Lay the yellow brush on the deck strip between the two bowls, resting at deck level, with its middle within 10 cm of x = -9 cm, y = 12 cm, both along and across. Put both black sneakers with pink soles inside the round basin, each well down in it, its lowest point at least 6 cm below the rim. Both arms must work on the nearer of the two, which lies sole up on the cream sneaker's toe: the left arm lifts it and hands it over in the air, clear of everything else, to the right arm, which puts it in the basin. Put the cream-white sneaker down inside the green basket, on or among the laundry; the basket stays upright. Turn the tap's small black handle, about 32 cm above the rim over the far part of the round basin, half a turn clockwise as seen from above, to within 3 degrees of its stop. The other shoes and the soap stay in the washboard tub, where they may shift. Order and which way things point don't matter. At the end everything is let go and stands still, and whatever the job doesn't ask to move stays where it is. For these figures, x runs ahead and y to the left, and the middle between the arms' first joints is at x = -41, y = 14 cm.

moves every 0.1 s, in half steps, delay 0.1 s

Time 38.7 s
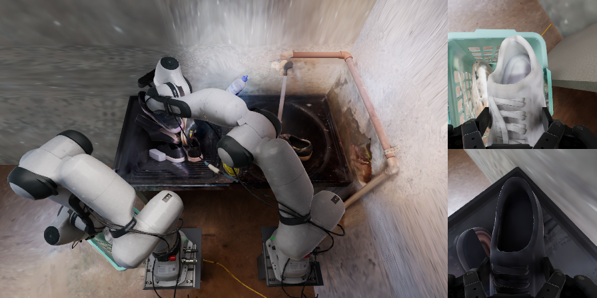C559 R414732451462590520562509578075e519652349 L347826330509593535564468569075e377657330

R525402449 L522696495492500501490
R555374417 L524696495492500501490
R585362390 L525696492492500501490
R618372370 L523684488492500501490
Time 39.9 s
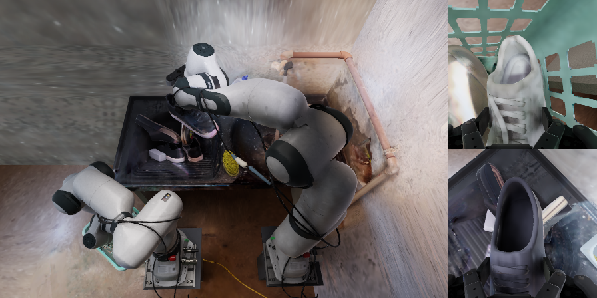C559 R469707420475596510563508577075e551615317 L349879334509593535567468567075e371708334

R684496426487496494490 L519516473491494499490
R680494428487496494490 L519508473491494499490
R678494428487494494490 L521506472491494499490e487498479
R677496431489494494490 L524504473491494499515e487496479
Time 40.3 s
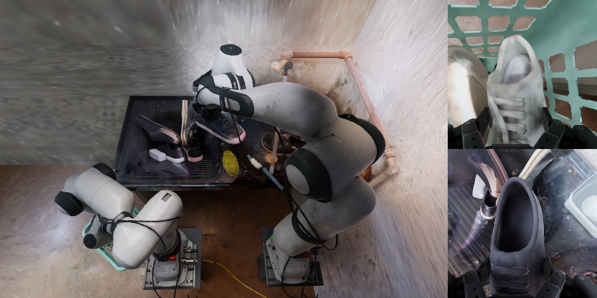C559 R493709413481598502564511576075e559612308 L349880335509593534567469568075e371710334

R678500433491494493490 L526504472493494499515
R677508435493494492490 L523502478495496498515
R676516438493494492490 L519500482497500499510
R670528440493494494490 L512498487
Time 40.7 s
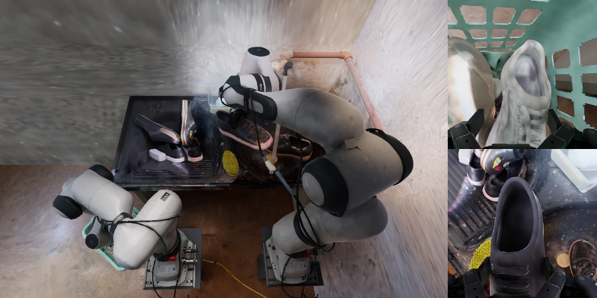C559 R521712405488599495564511576075e566611300 L351881332508594533564470571090e370710332

R666538442491494495490 L507496491
R653544447494494496490 L502496495
R642546451495494498490 L500496496
R604534463497494499490 L497496499
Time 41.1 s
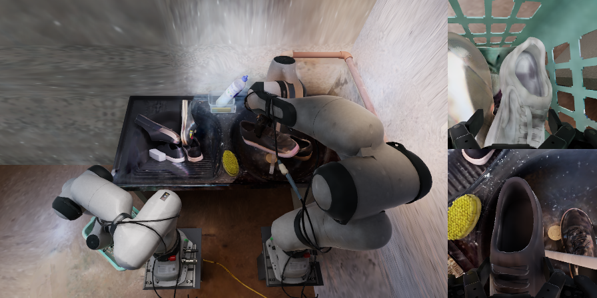C559 R546720398494599489565513575075e570611295 L352881331509594532565470570090e370710331

R571520473 L497496499
R533504487503494503490
R509494496506494504490
R499488503509494505490
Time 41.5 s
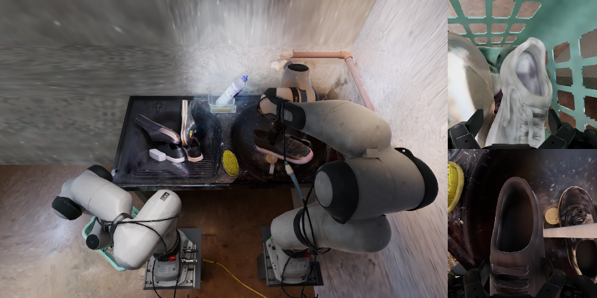C559 R556725394495599486565514575075e571611294 L352881331509594532565471570090e370709331

R497486503509494505490
R497486503509496505490
R497486503509496505490
R497488503507496506490
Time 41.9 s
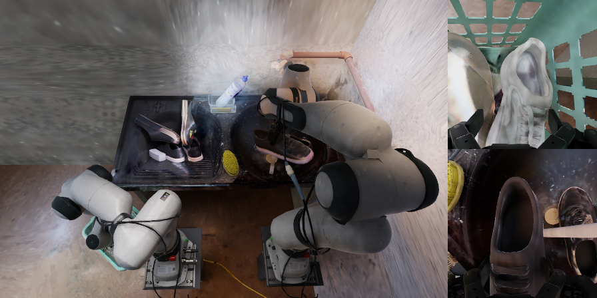C559 R556724394495599487564513576075e571611293 L352881331509594532565471570090e370709331

R498492501504498505490
R498496501
hold
R494502502
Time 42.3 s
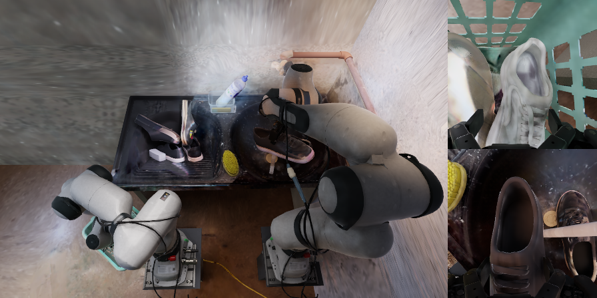C559 R556723394494599489563512577075e572611291 L352881331509594532565471570090e370709331

R494504502
R494502502
R494502502
R494502502
R494502502
R497502503
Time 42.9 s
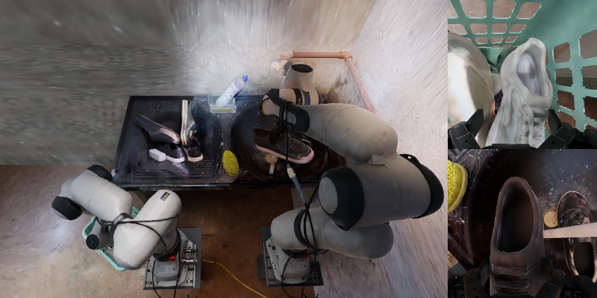C559 R555723394493599489563513577075e572611291 L352881331509594532565471570090e370709331

hold
hold
hold
hold
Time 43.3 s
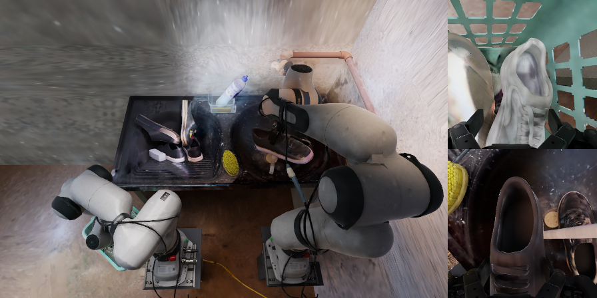C559 R555723394493599489563513577075e572611291 L352881331509594532565470570090e370709331

R501498504
R501496502
hold
hold
hold
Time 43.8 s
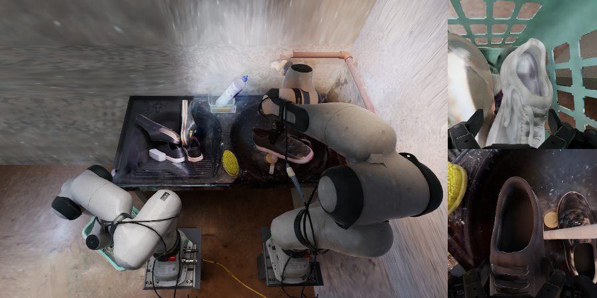C559 R555723395493599489563513577075e572611292 L352881331509594532565470570090e370709331

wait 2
R502520499
R503540503
R506586509 L500486496
R509628511 L499472492
R511660511 L494434481
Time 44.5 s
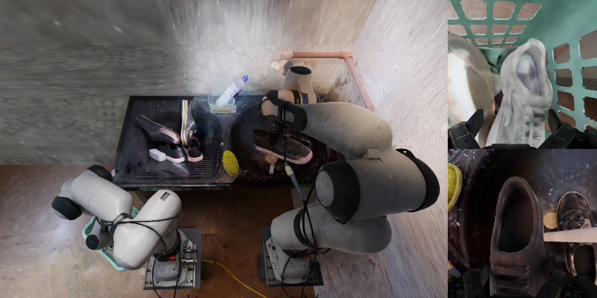C559 R556730396493599489563513576075e570611297 L351880331508594532565471570090e369707331

R513674510 L495398472
R510660509 L498354475
R509642507 L504324483
R506612504 L512302493
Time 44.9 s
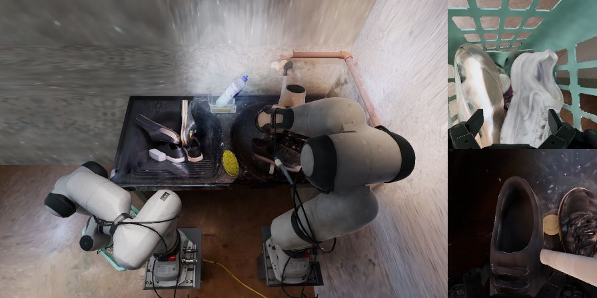C559 R557754398493599489563513576075e566613313 L347868327506595531565473571090e368696331

R503590503 L521292498502502495500
R502570499 L526288500503502492500
R500556500 L530286499501500493500
R499540498 L532298498501500491500
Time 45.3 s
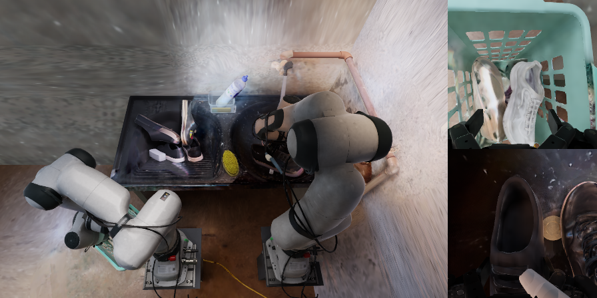C559 R558768398493599488563513576075e562616324 L344838326506595531566473570090e372669329

R497530499 L534308499501500493500
R496516500 L536348503501500493500
R495508498 L536382503501500493500
R495504498 L534428504499500492500
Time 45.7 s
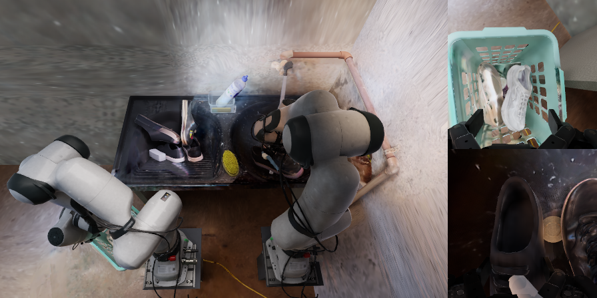C559 R559770399494599488563513576075e561617327 L344818326506595532566472570090e378652327

R494502496 L531460503499500492500
R494502496503498501515 L526480500497500493500
R493502494503498501515 L522490500498500494500
R495502493502498499515 L517492500
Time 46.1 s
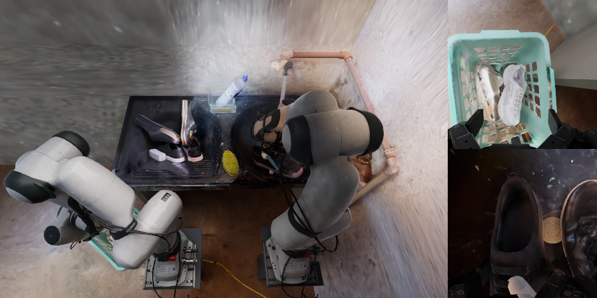C559 R558770400493599489563513577085e560617328 L347814326507594532566471570090e381646326

R498502490500500500508 L513490501
R503484490 L512490502
R503466490 L507490501
R507422495500498500500 L503492501
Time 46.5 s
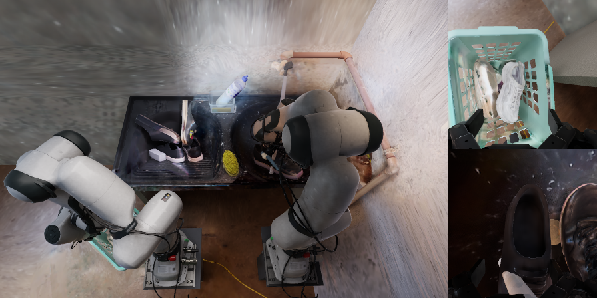C559 R558770400493599490563512577089e561616325 L348814326509595532565471570090e382645326

R510380498502496499500
R517336500511490500500
R522308500519484499500
R525296497525478498500
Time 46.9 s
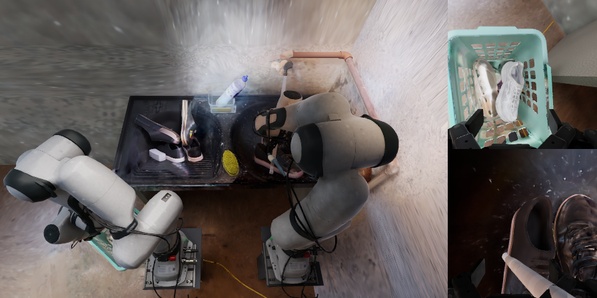C559 R557752403492600494557509581089e566613312 L348813326509595532565471570090e382645326

R526294490530474499500
R524298486532470498500
R526304483532466498500
R528310495531466496500
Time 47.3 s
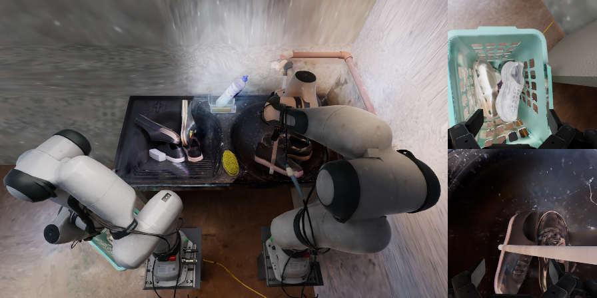C559 R558720405491599510545495589089e573612288 L348813326509595532565471570090e382645326

R531314507532466494500
R534320531531468492500
R537324550530468490500
R540334572528470489500
